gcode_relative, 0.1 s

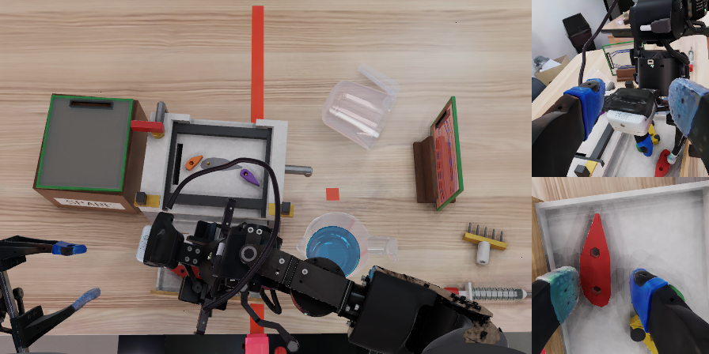R 167 82 83, 10 41 -91, 98 -22 0, 31. L 135 169 274, 25 -97 6, -92 -26 -29, 41. Camera 44 -13 896, 29 0 -96, -1 -100 0

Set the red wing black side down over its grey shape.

T1 G91 G1 X2.7 Y-0.1 Z0.7 A0.2 B-0.6 C-0.5 S30.8
T2 G91 G1 X0.0 Y0.0 Z0.0 A0.0 B0.0 C0.0 S40.7
